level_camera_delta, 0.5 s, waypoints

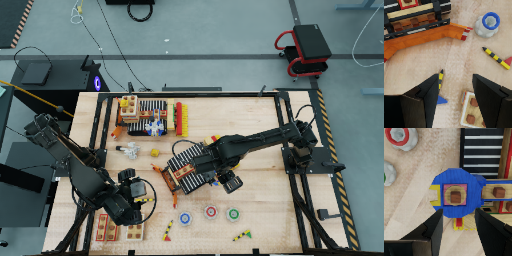R 107 844 222, 0 100 0, -51 0 86, 30. L -174 842 130, 44 89 8, 25 -4 -97, 33. Camera 1016, 0 90 43, 100 0 0

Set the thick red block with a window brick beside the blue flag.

R500500500500500500501 L337530407498531554499
